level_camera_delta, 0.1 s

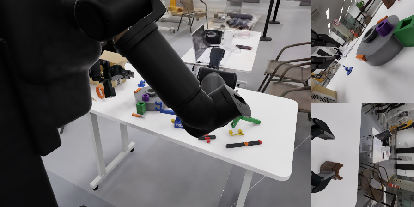R 268 466 934, 37 48 80, 91 1 -42, 76. L -132 497 1086, 65 43 62, -74 55 40, 23. Camera 631, 0 52 85, 100 1 0

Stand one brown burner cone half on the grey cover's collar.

R533513498499504500501 L500500500500500500499
